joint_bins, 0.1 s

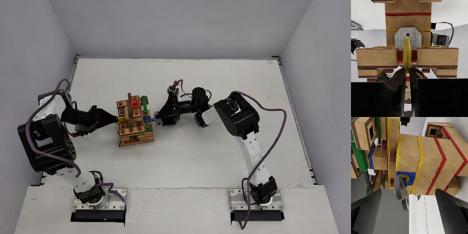R joints 30 138 68 67 -68 83, 307 80 105, -17 99 -1, 13 2 -99, 86. L joints 23 95 63 -71 49 -68, 272 257 162, 13 -75 -64, 98 17 0, 7. Camera -167 21 965, 49 -1 -87, 0 -100 1

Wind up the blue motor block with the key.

128 122 124 125 129 92 238 128 128 128 128 128 128 0
